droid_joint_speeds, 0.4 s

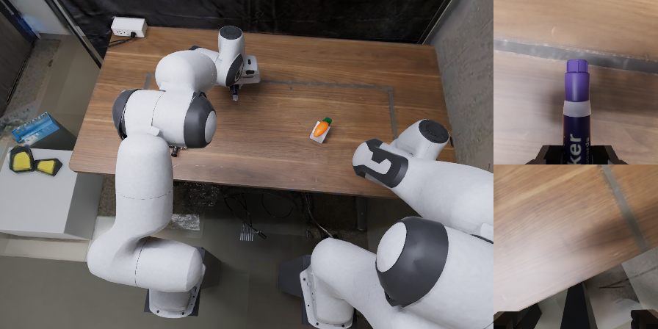R joints -21 -16 -2 -165 0 149 48, 320 -382 172, 0 0 -100, -43 -90 0, 78. L joints -5 47 -6 -91 7 138 22, 686 115 70, 2 0 -100, 14 -99 1, 18. Camera -21 23 1046, 36 2 -93, 7 -100 1

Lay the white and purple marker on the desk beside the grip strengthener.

[0.00, 0.00, 0.00, 0.00, 0.00, 0.00, 0.00, 0.00, 0.01, -0.02, 0.00, -0.02, -0.01, 0.01, 0.00, 1.00]
